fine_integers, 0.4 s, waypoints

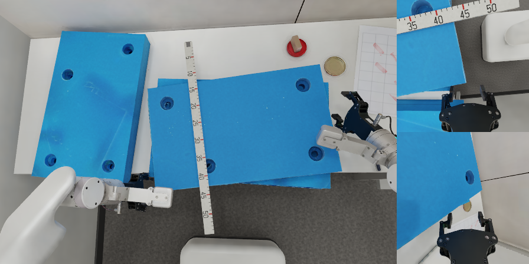R 668 -296 148, 74 24 -63, 67 -16 72, 63. L 445 230 122, -1 -27 -96, -100 5 0, 62. Camera 460 4 894, 19 11 -98, 0 -99 -11
66818,-29558,14785,18435,17571,10931,6285,44548,23020,12233,20255,-21215,2745,6203

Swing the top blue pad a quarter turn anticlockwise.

66577,-28193,14544,18439,17575,10912,6192,44328,21697,12264,20306,-21170,2756,6214
